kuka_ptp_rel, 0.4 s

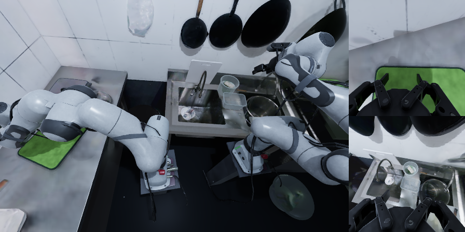R joints -5 -65 -6 -162 -2 127 -9, 348 -366 725, 50 -1 -87, -1 -100 1, 88. L joints 73 51 -2 -83 2 151 8, 270 1061 376, 12 29 -95, 88 -48 -3, 88. Camera -259 311 1274, 53 -16 -83, -17 -98 8

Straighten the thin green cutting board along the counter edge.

L: PTP_REL {A1 1.42, A2 6.44, A3 -1.15, A4 8.01, A5 -0.16, A6 2.83, A7 2.01}
